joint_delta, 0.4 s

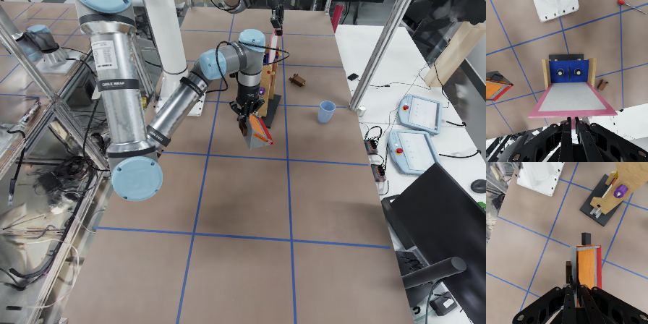R joints 61 -83 135 -121 129 -78, 387 -447 317, -5 -2 -100, 93 37 -5, 7. L joints -42 -166 -95 -57 -107 -227, 512 -59 452, 25 -6 -97, 26 97 1, 9. Camera 414 -1141 1008, -3 58 -82, 100 6 0

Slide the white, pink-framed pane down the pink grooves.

R500500500500500500493 L499505493494499501491
